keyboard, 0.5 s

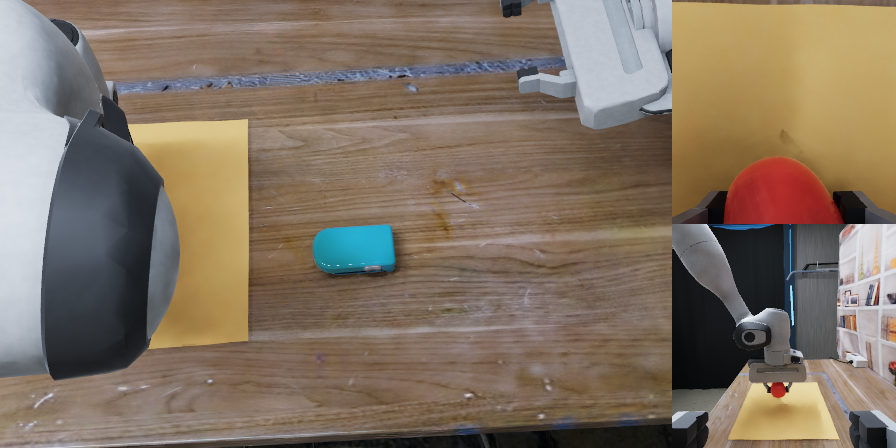R 169 620 549, -98 19 -7, -7 2 100, 77. L -254 846 492, -2 100 -2, -9 2 100, 52. Camera 906, 0 87 50, 100 0 0

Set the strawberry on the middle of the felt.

L> d1 f15 x4
